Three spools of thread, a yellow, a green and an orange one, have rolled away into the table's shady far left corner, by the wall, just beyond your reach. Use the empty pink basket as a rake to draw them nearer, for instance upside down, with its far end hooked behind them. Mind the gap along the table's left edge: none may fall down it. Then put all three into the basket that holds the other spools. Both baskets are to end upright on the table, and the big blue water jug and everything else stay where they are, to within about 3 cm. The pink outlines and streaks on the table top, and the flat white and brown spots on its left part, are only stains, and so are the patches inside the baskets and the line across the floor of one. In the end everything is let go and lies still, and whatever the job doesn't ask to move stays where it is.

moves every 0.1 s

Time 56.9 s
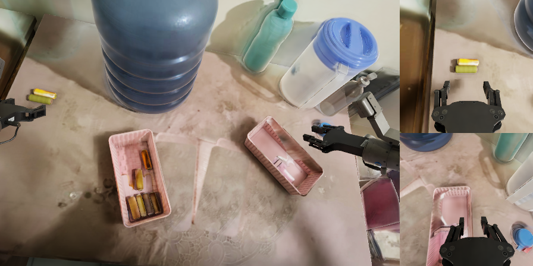C563 R609648328452571552574500568034e653634222 L426668338509571570599500488069e443618214

L501509507
L500508507
L500510509
L500508507
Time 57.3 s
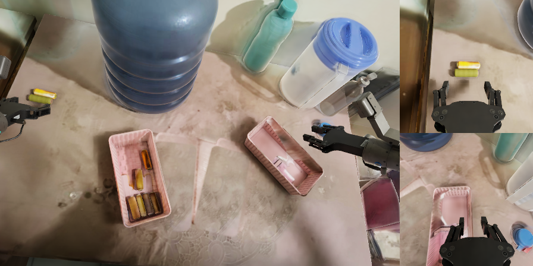C563 R609648328452571552574500568034e653634222 L427671341509571570599500488072e443619218

L500508507
L499510509
L500508506
L500507507
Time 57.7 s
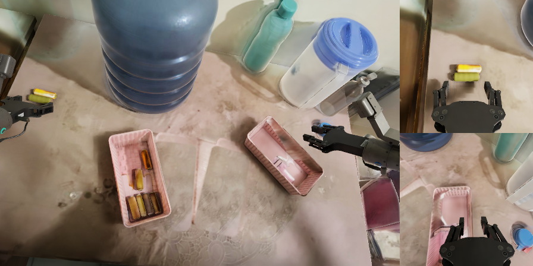C563 R609648328452571552574500568034e653634222 L427674344509571570599500488072e443619221

L500509509
L501511509
L501510508
L501507505500500500460
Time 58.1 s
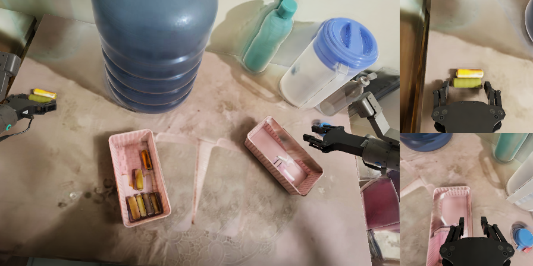C563 R609648328452571552574500568034e653634222 L427677348509571570599500487066e444620224

L500503502500500500460
L500502500500500500460
L500502499500500500460
L500502499500500500460
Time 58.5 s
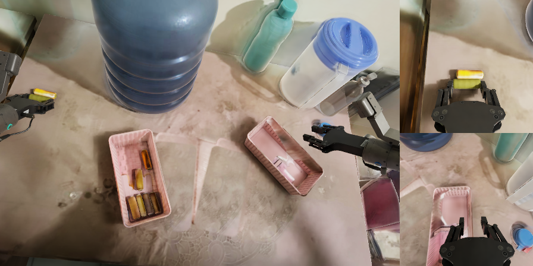C563 R609648328452571552574500568034e653634222 L427677348509571570599500487055e444620225

L500502499500500500460
L500487499
L500472499
L506457493
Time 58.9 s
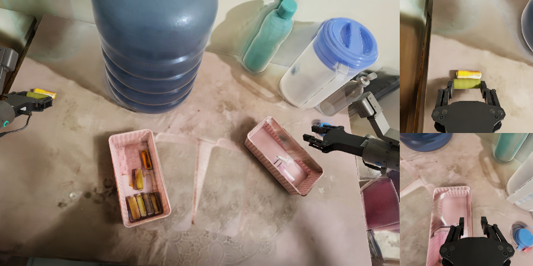C563 R609648328452571552574500568034e653634222 L428671347509571570599499488055e443619223

L514453486
L520454479
L523455476
L515474484
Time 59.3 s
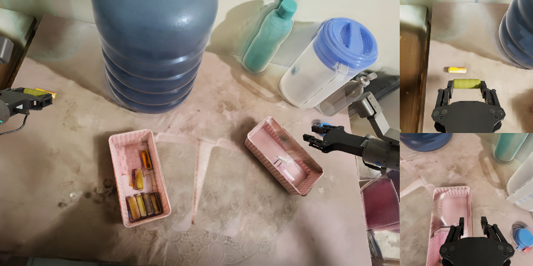C563 R609648328452571552574500568034e653634222 L435654339509571570599500488055e443618215

L505490495
hold
hold
hold
L508497503500503500490e498498502
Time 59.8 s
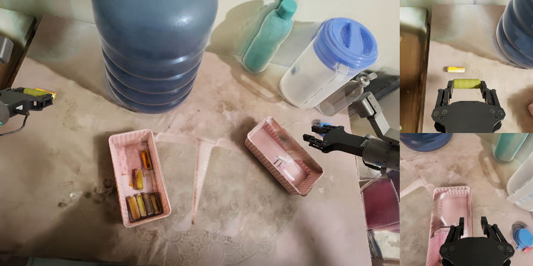C563 R609648328452571552574500568034e653634222 L435653338509571570599500487055e442617214

L530493509500512502490e493493508
L558488513499523505490e487487516
L580486510498532508490e483480522
L591490498495537510490e481474525
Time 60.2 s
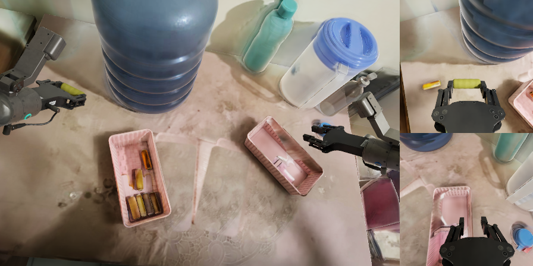C563 R609648328452571552574500568034e653634222 L460649340526574562589506454055e438611220

L590498480492540511490e480468526
L578506462489541513490e482464524
L559514447486538515490e484462520
L538517441485532514490e487463516
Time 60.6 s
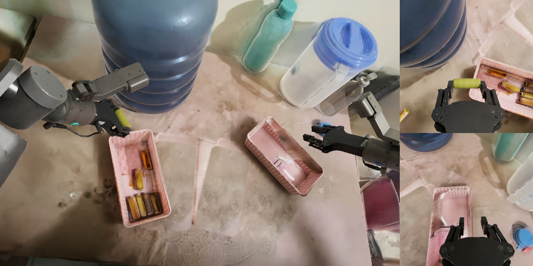C563 R609648328452571552574500568034e653634222 L488653323537588530551508414055e432598229

L520516442486526513490e490467511
L507512452488519511490e493474507
L502507469492512507490e496483505
L500502488497505503490e499493502
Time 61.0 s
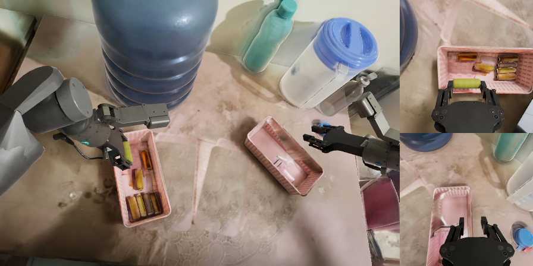C563 R609648328452571552574500568034e653634222 L491657306530595509529500404055e429589232

L499500498
L500500500
hold
hold
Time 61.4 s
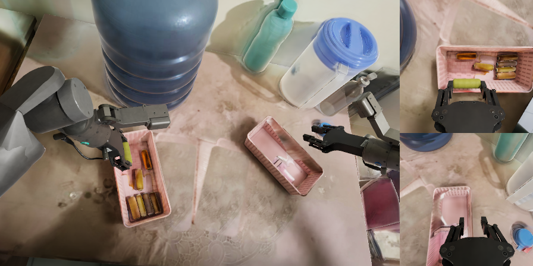C563 R609648328452571552574500568034e653634222 L491657306529595509528500404054e429589232

hold
L500506499
L500511500
L500514500
L500514500e500497502
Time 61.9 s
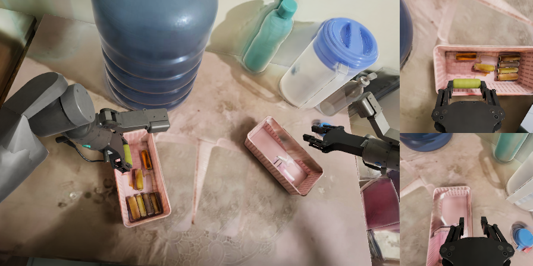C563 R609648328452571552574500568034e653634222 L491661306530595509528500404054e430591232

L500514500e499495502
L497514500
L498514500
L500514501
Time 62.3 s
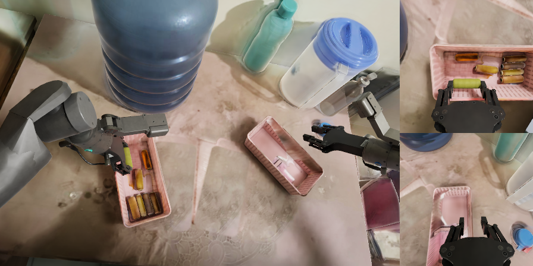C563 R609648328452571552574500568034e653634222 L491667306529595509528500404054e430591233

L500514500
L500514500
L499514500
L500515499
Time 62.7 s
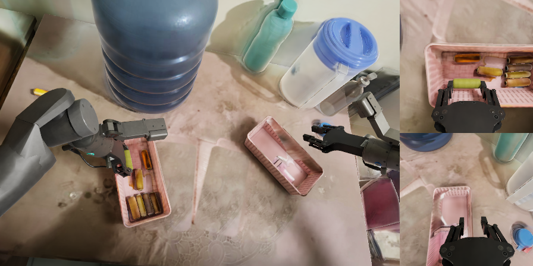C563 R609648328452571552574500568034e653634222 L491672306529595509528500404054e431594233

L500514500
L500513500e501502502
L500507501500500500514e500499502
L498502500500500500513
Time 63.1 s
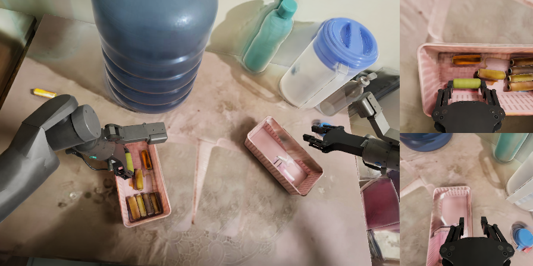C563 R609648328452571552574500568034e653634222 L491676306530595508528500404059e431596233

L498500501500500500511
L498501501
L498500501
hold
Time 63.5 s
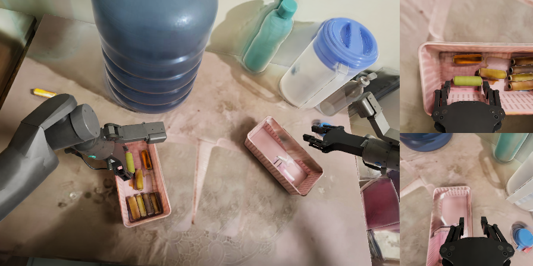C563 R609648328452571552574500568034e653634222 L491676306530595508528500404066e431595233

hold
L499489500
L499478500
L500466501
L500461500
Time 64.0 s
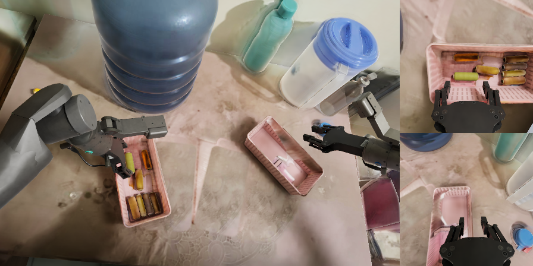C563 R609648328452571552574500568034e653634222 L491667306530595508528499404066e430590233

L500457502
L499456502
L500472502
L499490502
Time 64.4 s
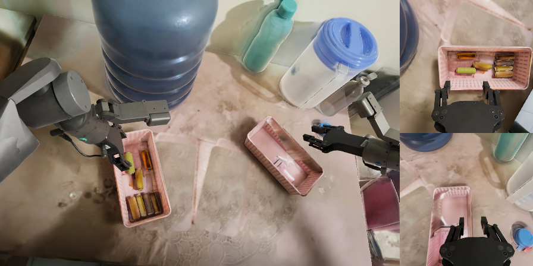C563 R609648328452571552574500568034e653634222 L490654306530595508528500404066e428582233

hold
hold
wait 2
L500498508502498499500e500503500
L496494528507494497500e502515500
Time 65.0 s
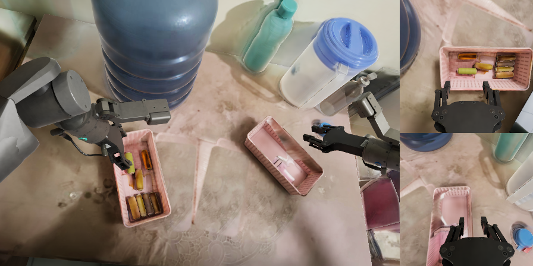C563 R609648328452571552574500568034e653634222 L490653309530595511530502405066e429584233

L489488553513487493500e505531499
L476483572518479489500e510545497
L457484577519472487500e516554494
L435491570517465485500e522559491
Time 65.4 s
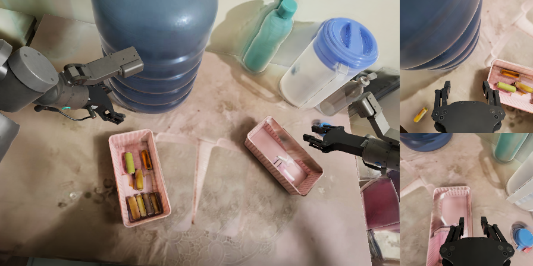C563 R609648328452571552574500568034e653634222 L478647337535583544559517421066e433601232

L416504553514461484500e528559487
L403522529509459484500e532555484
L403539503504461485500e534548483
L413550484500465487500e533540483
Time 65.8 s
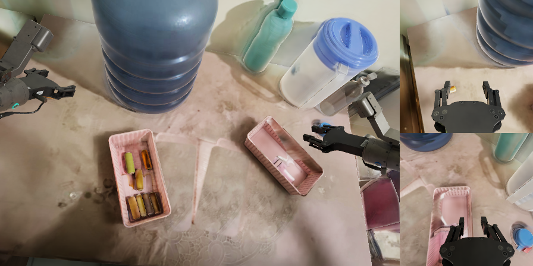C563 R609648328452571552574500568034e653634222 L442656348519571568594508466066e444621226

L435549475498473489500e528529486
L462535479498483493500e518517491
L485516490499493497500e508507495
L497505498
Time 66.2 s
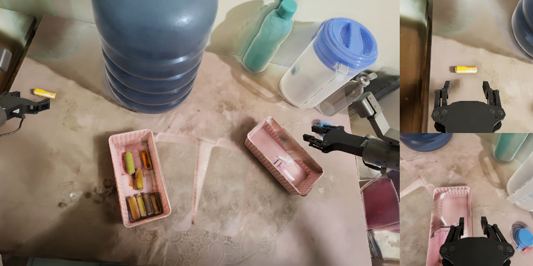C563 R609648328452571552574500568034e653634222 L428667343510571570599500485066e451628222

L499502500
hold
hold
hold
L501505504500500499506
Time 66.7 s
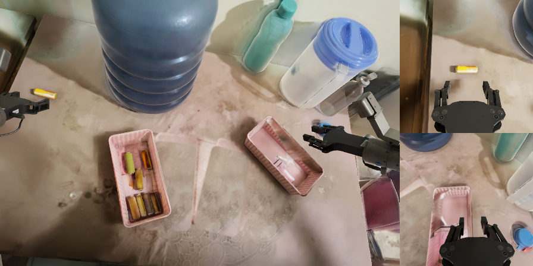C563 R609648328452571552574500568034e653634222 L427667343510571570599500485067e451628223

L502509508500500499506
L502508507500500500505
L501508508
L501509510
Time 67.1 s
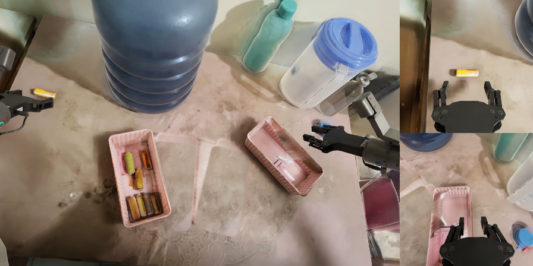C563 R609648328452571552574500568034e653634222 L428670346511571570599500485072e452628226

L502508507
L502508507
L501510509
L501508507
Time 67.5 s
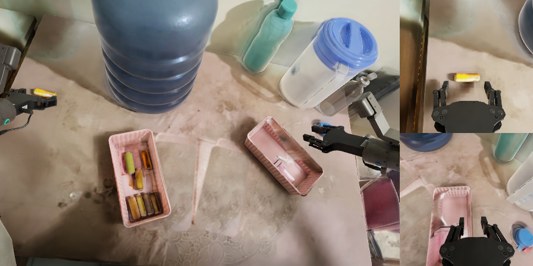C563 R609648328452571552574500568034e653634222 L428673349511571570599500485072e452629229

L502508507
L502510509
L502508507
L501506506
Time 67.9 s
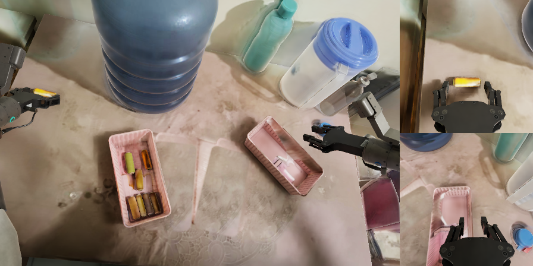C563 R609648328452571552574500568034e653634222 L429676352511571570599500485072e453629231

L501508508
L501506505500500500460
L501503502500500500460
L500501500500499500460
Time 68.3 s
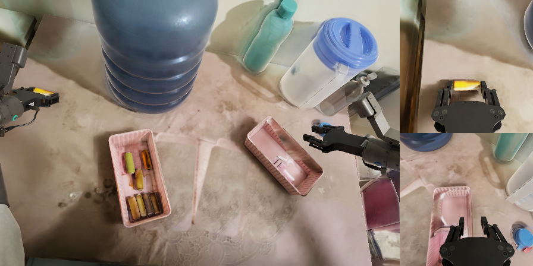C563 R609648328452571552574500568034e653634222 L429677354510571570599500485056e454629233

L500501500500499500460
L501501500500500500460
L501501500500500500460
L501486500
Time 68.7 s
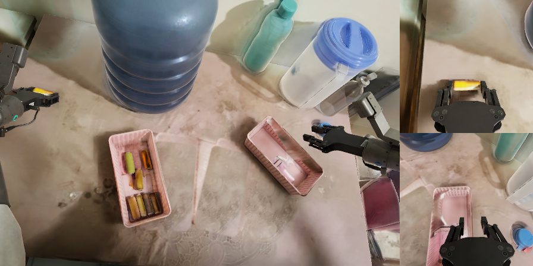C563 R609648328452571552574500568034e653634222 L429677353510571570599500486056e453629233

L501471499
L506457493
L512453486
L519454479
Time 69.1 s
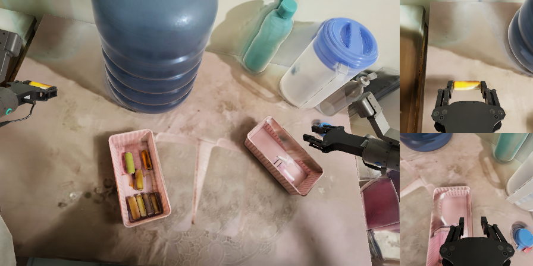C563 R609648328452571552574500568034e653634222 L433662349510571569599499486056e452628229

L522455476
L514473484
L505490495
hold
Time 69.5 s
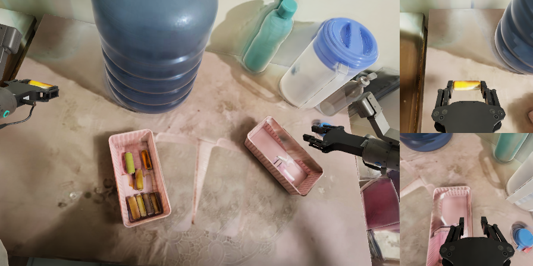C563 R609648328452571552574500568034e653634222 L437653344510571570599500486056e451628224

hold
hold
L518494501500508502490e493494498
L564487497500529507490e479479492
L617492475498554511490e465461488
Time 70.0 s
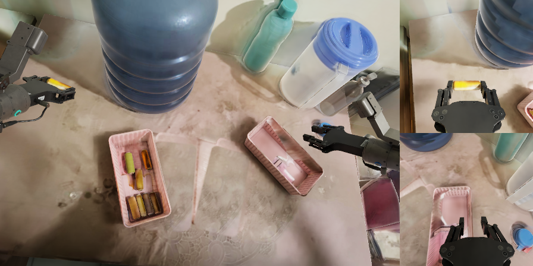C563 R609648328452571552574500568034e653634222 L455649342526571566591506459056e446623223

L644512435490567511490e461449489
L588518446491541507490e477467494
L567522435489535504490e483471498
L555519436489531502490e486474500
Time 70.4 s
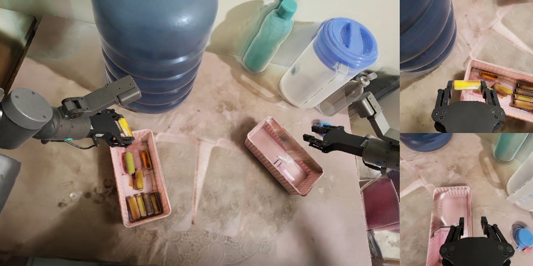C563 R609648328452571552574500568034e653634222 L492655317551580530547503412056e437609220

L532512458492519501490e491484501
L505504489498504501490
hold
hold
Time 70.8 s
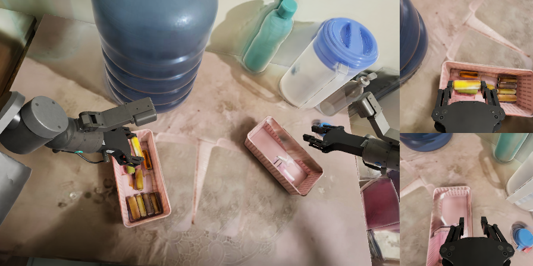C563 R609648328452571552574500568034e653634222 L497657310553582521538499407056e435606220

hold
hold
L500505501
L500511501
L501514500
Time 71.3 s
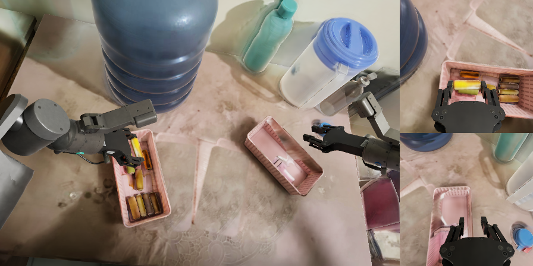C563 R609648328452571552574500568034e653634222 L497660310553582522538500408056e435606220

L500514500e496492501
L500514500e495490502
L498516498
L499516498
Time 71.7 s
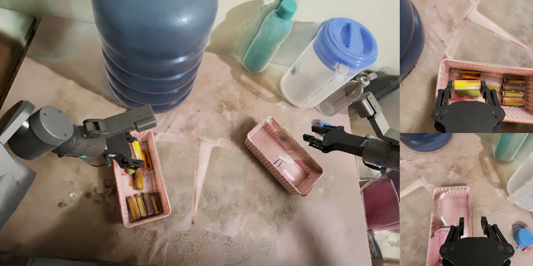C563 R609648328452571552574500568034e653634222 L497665310553582522538500408056e434605221

L499514499
L500514500
L500514500
L500513500
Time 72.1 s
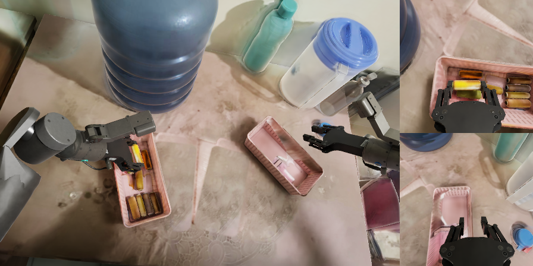C563 R609648328452571552574500568034e653634222 L497670310553582522538500408056e435606220

L500512500
L500508500500500500514
L500503500500500500513
L500500501500500500511
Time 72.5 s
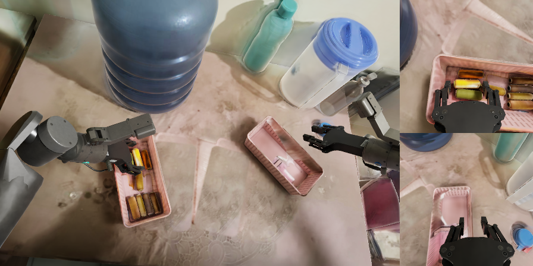C563 R609648328452571552574500568034e653634222 L497673310553582521538500408066e435607221

hold
hold
hold
hold
L500490500
